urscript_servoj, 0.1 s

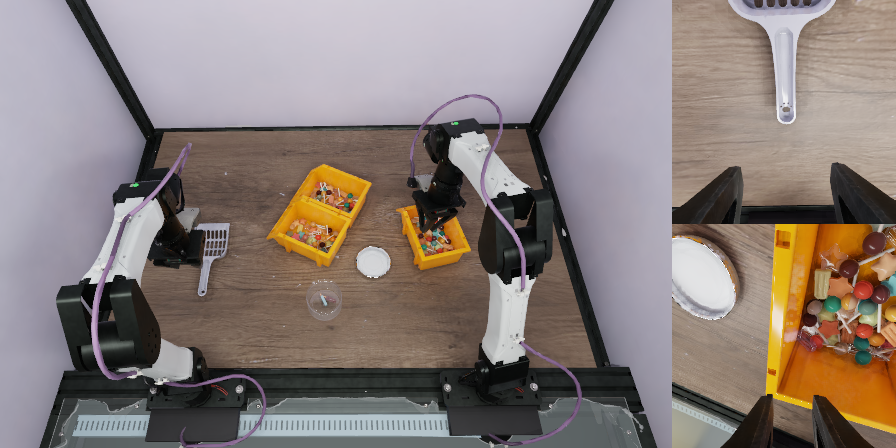R joints 12 119 105 -89 -12 -12, 331 -199 125, -27 16 -95, 33 -91 -24, 20. L joints 5 85 67 -73 0 6, 240 332 135, -2 0 -100, 0 -100 0, 45. Camera -167 4 965, 52 1 -86, -1 -100 -1
servoj([0.2017, 2.0800, 1.8298, -1.5467, -0.2135, -0.2070]) # right
rq_move(198) # right
servoj([0.0937, 1.4852, 1.1717, -1.2744, -0.0075, 0.1083]) # left
rq_move(123) # left

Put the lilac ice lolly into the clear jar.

servoj([0.0852, 2.1981, 1.8691, -1.5812, -0.2269, -0.2468]) # right
rq_move(124) # left
